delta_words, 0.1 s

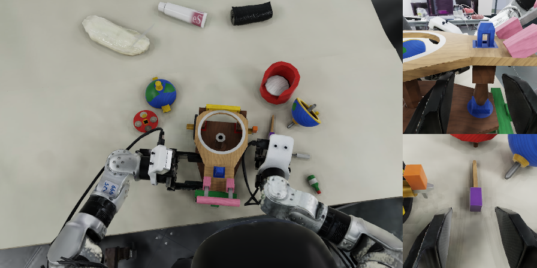R 166 667 240, 14 51 85, 99 0 -16, 40. L 10 577 148, 100 -2 -7, -7 1 -100, 44. Camera 686, 0 93 37, 100 0 0

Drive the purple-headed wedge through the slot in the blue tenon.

R right 4 down 6 away 12 cw 1 close 1 L right 17 down 1 near 4 tipaway 0 open 2
